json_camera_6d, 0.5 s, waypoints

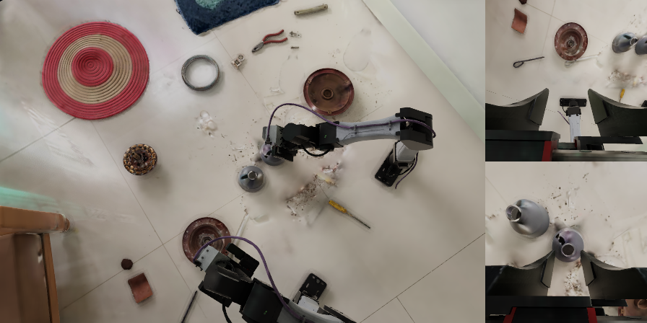R 124 -48 1346, -68 10 73, 8 -98 20, 55. L -33 308 1033, -39 -8 92, 58 -80 18, 87. Camera 1391, 0 -21 -98
{"right": {"position": [0.124, -0.048, 1.346], "rotation": [-0.729, -0.198, -0.655, 0.081, -0.975, 0.205], "gripper": 0.055}, "left": {"position": [-0.033, 0.308, 1.033], "rotation": [-0.717, -0.599, -0.357, 0.577, -0.797, 0.178], "gripper": 0.087}}

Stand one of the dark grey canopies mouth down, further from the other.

{"right": {"position": [0.113, -0.049, 1.343], "rotation": [-0.713, -0.200, -0.672, 0.081, -0.975, 0.205], "gripper": 0.055}, "left": {"position": [-0.033, 0.308, 1.033], "rotation": [-0.717, -0.599, -0.357, 0.577, -0.797, 0.178], "gripper": 0.087}}
